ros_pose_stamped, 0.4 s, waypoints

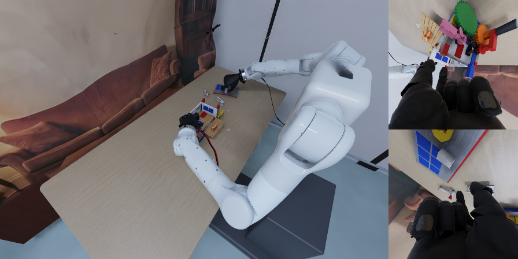R 510 -399 74, 3 28 -96, -96 -25 -10, 29, tips 7 -130 189, 6 -167 192, -6 -136 119, 4 -135 105, 26 -135 103. L 437 55 167, -33 -82 -48, 89 -43 12, 27, tips 16 134 191, 19 172 189, -2 143 106, 14 142 90, 40 133 86. Camera 75 610 843, 39 -54 -75, -81 -59 0
right_pose: {position: {x: 0.5096, y: -0.3990, z: 0.0745}, orientation: {x: -0.788, y: 0.598, z: 0.075, w: 0.123}}
right_gripper: {position: 0.0290}
right_thumb: {thumb_x: 0.0069, thumb_y: -0.1298, thumb_z: 0.1893}
right_index: {index_x: 0.0057, index_y: -0.1668, index_z: 0.1920}
right_middle: {middle_x: -0.0057, middle_y: -0.1359, middle_z: 0.1189}
right_ring: {ring_x: 0.0041, ring_y: -0.1345, ring_z: 0.1050}
right_little: {little_x: 0.0256, little_y: -0.1354, little_z: 0.1029}
left_pose: {position: {x: 0.4366, y: 0.0555, z: 0.1671}, orientation: {x: 0.744, y: 0.430, z: -0.402, w: 0.316}}
left_gripper: {position: 0.0273}
left_thumb: {thumb_x: 0.0156, thumb_y: 0.1344, thumb_z: 0.1910}
left_index: {index_x: 0.0185, index_y: 0.1723, index_z: 0.1885}
left_middle: {middle_x: -0.0015, middle_y: 0.1426, middle_z: 0.1058}
left_ring: {ring_x: 0.0141, ring_y: 0.1423, ring_z: 0.0899}
left_little: {little_x: 0.0395, little_y: 0.1332, little_z: 0.0861}

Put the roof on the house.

right_pose: {position: {x: 0.5314, y: -0.4461, z: 0.0656}, orientation: {x: -0.802, y: 0.596, z: 0.025, w: 0.038}}
right_gripper: {position: 0.0316}
right_thumb: {thumb_x: 0.0075, thumb_y: -0.1305, thumb_z: 0.1890}
right_index: {index_x: 0.0060, index_y: -0.1660, index_z: 0.1915}
left_pose: {position: {x: 0.4487, y: 0.0773, z: 0.1645}, orientation: {x: 0.739, y: 0.376, z: -0.437, w: 0.348}}
left_gripper: {position: 0.0298}
left_thumb: {thumb_x: 0.0164, thumb_y: 0.1352, thumb_z: 0.1905}
left_index: {index_x: 0.0185, index_y: 0.1722, index_z: 0.1885}
left_little: {little_x: 0.0394, little_y: 0.1333, little_z: 0.0859}
